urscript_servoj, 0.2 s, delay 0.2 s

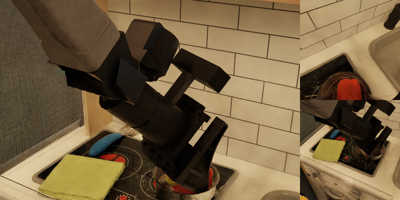R joints -3 103 48 9 20 19, 397 -68 26, 62 -38 -69, -52 -86 2, 58. Camera -75 -291 390, 77 48 -41, 53 -85 0
servoj([-0.0560, 1.8002, 0.8292, 0.1501, 0.3537, 0.3399])
rq_move(56)

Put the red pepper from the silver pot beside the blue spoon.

servoj([-0.0574, 1.8082, 0.8248, 0.1739, 0.3433, 0.3338])
rq_move(72)
